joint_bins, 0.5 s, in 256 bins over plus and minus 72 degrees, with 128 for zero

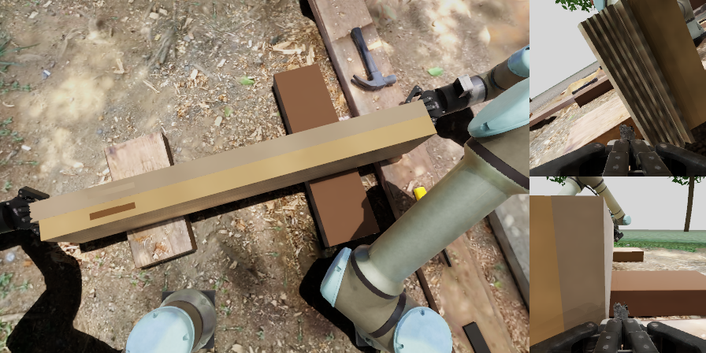R joints 50 -42 76 -47 -56 8, 523 -318 93, -25 95 -17, 97 26 0, 0. L joints 145 -50 93 -58 -139 19, 291 556 96, 26 -95 -18, -86 -14 -49, 0. Camera 168 47 858, 24 0 -97, -1 -100 0

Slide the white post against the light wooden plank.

123 130 115 135 124 128 116 135 130 115 136 134 121 118
